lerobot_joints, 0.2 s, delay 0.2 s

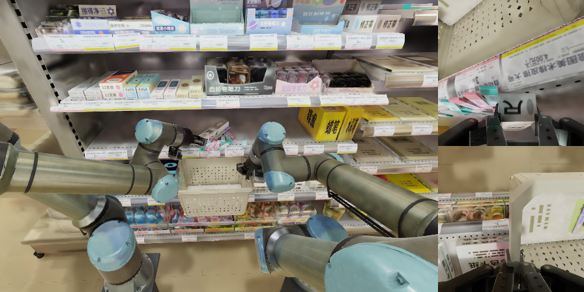R joints 95 -126 148 -136 -86 8, 302 -127 731, 41 11 -91, 1 99 12, 4. L joints 35 -111 146 -180 -73 -11, 420 66 842, 69 -48 -55, 57 82 0, 37. Camera -329 15 1316, 83 -3 -56, -4 -100 -1
{"right_j1.pos": 94.7, "right_j2.pos": -126.4, "right_j3.pos": 147.6, "right_j4.pos": -136.4, "right_j5.pos": -86.1, "right_j6.pos": 8.2, "right_grip.pos": 5, "left_j1.pos": 34.6, "left_j2.pos": -111.3, "left_j3.pos": 145.9, "left_j4.pos": -180.3, "left_j5.pos": -73.0, "left_j6.pos": -11.1, "left_grip.pos": 42}

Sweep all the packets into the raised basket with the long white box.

{"right_j1.pos": 87.4, "right_j2.pos": -130.8, "right_j3.pos": 148.8, "right_j4.pos": -132.4, "right_j5.pos": -83.1, "right_j6.pos": 1.3, "right_grip.pos": 1, "left_j1.pos": 31.3, "left_j2.pos": -109.3, "left_j3.pos": 144.6, "left_j4.pos": -180.4, "left_j5.pos": -70.3, "left_j6.pos": -13.2, "left_grip.pos": 0}
